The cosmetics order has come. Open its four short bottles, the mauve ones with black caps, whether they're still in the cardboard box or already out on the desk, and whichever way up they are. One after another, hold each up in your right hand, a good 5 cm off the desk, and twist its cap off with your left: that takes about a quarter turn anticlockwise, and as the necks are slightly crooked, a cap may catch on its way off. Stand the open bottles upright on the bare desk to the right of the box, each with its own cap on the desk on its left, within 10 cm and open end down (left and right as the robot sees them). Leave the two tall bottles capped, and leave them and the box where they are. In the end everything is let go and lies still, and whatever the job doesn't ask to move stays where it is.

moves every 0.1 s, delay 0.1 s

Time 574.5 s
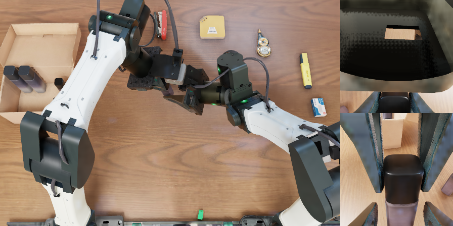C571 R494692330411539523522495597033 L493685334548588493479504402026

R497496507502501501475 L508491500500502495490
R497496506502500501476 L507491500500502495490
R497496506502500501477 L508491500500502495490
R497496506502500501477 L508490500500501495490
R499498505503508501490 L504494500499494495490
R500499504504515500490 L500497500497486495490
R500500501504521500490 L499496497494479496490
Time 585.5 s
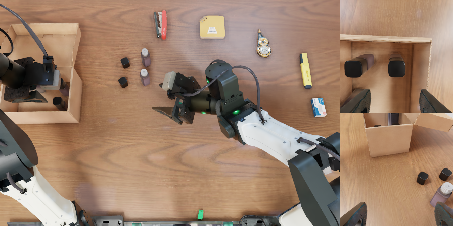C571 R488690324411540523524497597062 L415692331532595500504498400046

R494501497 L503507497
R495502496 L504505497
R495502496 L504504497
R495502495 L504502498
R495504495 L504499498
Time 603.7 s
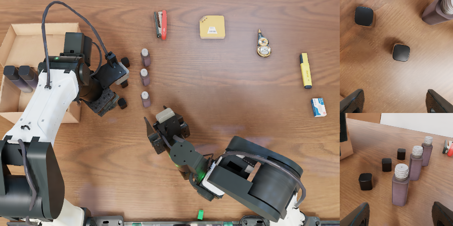C571 R486705320448522583584496554057 L451703330520597516571497430058

R509484483497474493505 L470462510505477500493
R510485486498479495500 L474467508505481500500
R507479484500476497500 L470464510506479500500
R509484481498473494500 L467463509505477500500
R514479480498471494500 L459461511505474500493
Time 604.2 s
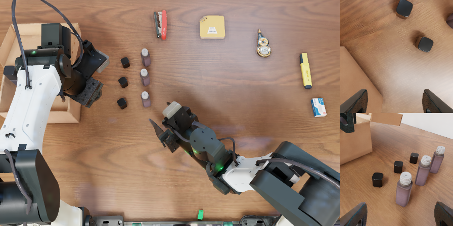C571 R490699318432529568569494572061 L441695331515597521585498448052

R511471478500468497500 L457462512505473501493
R504477480501474499500 L469471509505479501500
R501474482502473499500 L468478509503479501500
R502470484501471498500 L463482508502477500500
R503469488504477501500 L468484508502481500500
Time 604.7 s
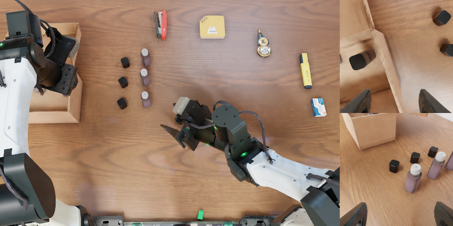C571 R496695313419543541544499590061 L426685334507596527597500475045

R488471491507478504500 L471497508501481500500
R480484492504478501500 L475508510501480500500
R484493495501484500500 L479507509501483500500
R484500496501489500500 L486511505500488500500
R484503497501493501500 L492513503500492500500
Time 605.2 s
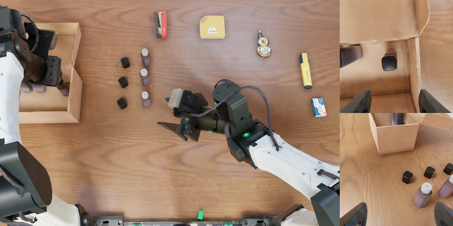C571 R491688313412540527528495596061 L419687337502596529600501492045

R482505498501495501500 L494517501500494500500
R486502498501496501500 L496517497498495499500
R493502499 L497515497498496499500
R497501500 L497513498498497499500
R499501499 L497513498498497499500
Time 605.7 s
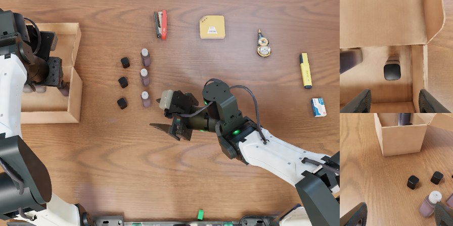C571 R486690314411539524523495597061 L418692339501595531600500495045

R499501498 L497513498498497500500
R499501498 L497512498499497500500
R500502497 L497510498499497500500
R500504497 L497507497499497499500
R500505497 L497505497499496499500
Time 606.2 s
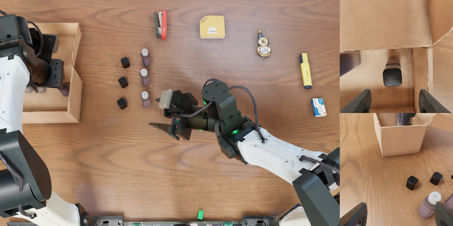C571 R486691314411538524523494597061 L418695339501595530600500495045

R501506496 L497504497499497500500
R501505496 L497504497499497500500
R502504495 L497503497499497500500
R502504495 L497503496498497500500
R502504495 L497503497499497500500
R502504495 L497503497499497500500
R502504495 L498503497499497499500
R501504495 L498503497499497499500
R501504495 L497503497499497499500
R501503496 L497503497499497500500
R501504496 L497503497499497500500
R501504496 L497503496498497500500
R502504496 L497503496499497500500
R501503496 L494514497498493500500
R501504495 L491526498498490499500
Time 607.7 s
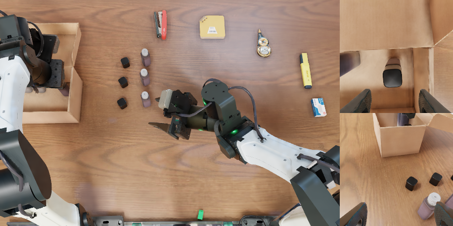C571 R486691314411538524523493597061 L418696340501595531600500496045

R501503496 L493531498497491499500
R502504496 L495531497496493499500
R502504496 L496523497497495500500
R501503496 L497517498498496500500
R501503495 L497512497499496500500
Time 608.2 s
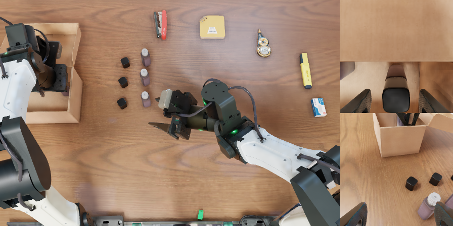C571 R486691314411538524523493597061 L417706341500596529600500500045

R502504496 L497509497499496500500
R501504496 L497506496499497499500
R501504496 L497505496499497499500
R501504496 L498504496499497500460
R501504495 L498504496498497500460
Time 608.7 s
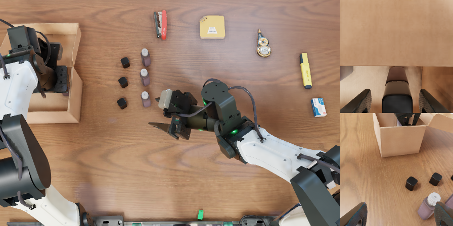C571 R486691314411538524523493597061 L417708341499596530600500501036

R501504496 L497503497499497500475
R501503496 L497503497499497499475
R501503496 L497503497499497499475
R501503496 L497486502499497500490
R501503496 L497469506499497500490
R501503496 L495449510500497500490
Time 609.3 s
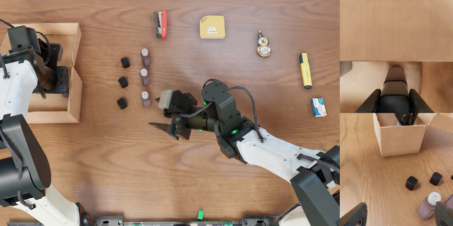C571 R486691314411538524523494597061 L417707339500596526600500501026

R501503496 L494434515504497501490
R501502497 L495432514505497501490
R500501498 L495435512505497501490
R500500498 L499446510506503501490
L503457507506508500490
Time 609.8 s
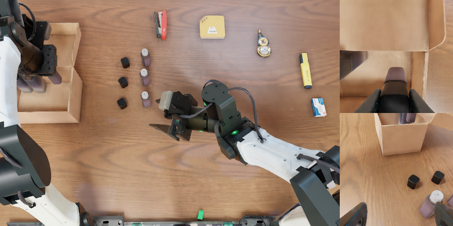C571 R486692314411539523523494597061 L417682342500596527600500501026

L513472499505516499490
L521479495505522497490
L529483490506525496490
L535483487507527496490
L538483483508529496490
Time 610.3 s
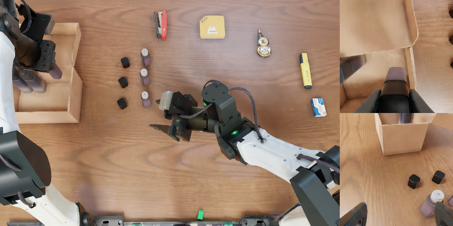C571 R486692313411539523523495597061 L422678341508596527598498479026

L538484483508529496490
L537487483508529495490
L538489483508529495490
L538490483508529495490
L538490483508529495490
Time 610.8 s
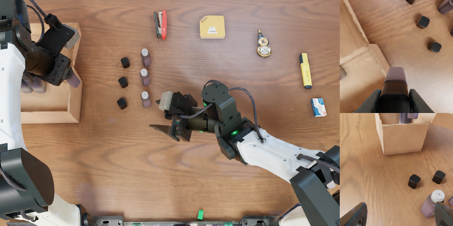C571 R486692313411539523523495597061 L432678336520595525586495449026

L537490483509529494490
L537491482508529494490
L537492482508529494490
L538492482508529494490
L538493480508528494490
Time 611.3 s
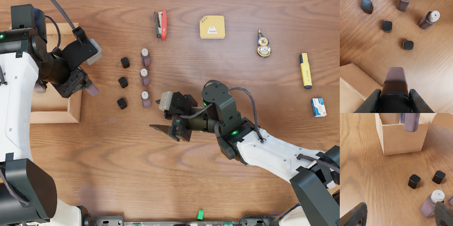C571 R486692313411539523523495597061 L444679331532592520563495423026

L537493480507528493490
L537493480507528493490
L536493480507528493490
L537494478507528493490
L536493478507528493490
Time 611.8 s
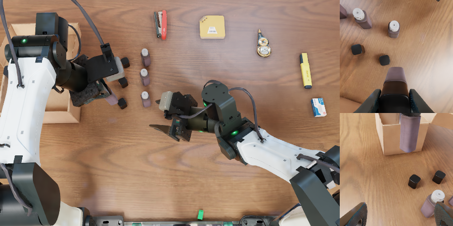C571 R486692313411539523523495597061 L457682327542590511533496406026

L536493479506528493490
L536493480506527493490
L536495480505527492490
L535497481504527492490
L525497485503519493490
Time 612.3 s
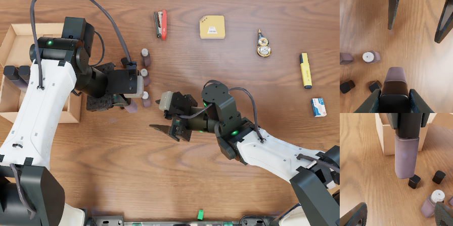C571 R486692313411539523523495597061 L470682322547588501498502400026

L524498488501514494490
L523498489500510495490
L524498489499509495490
L519498491499506495490
L516498492499503496490
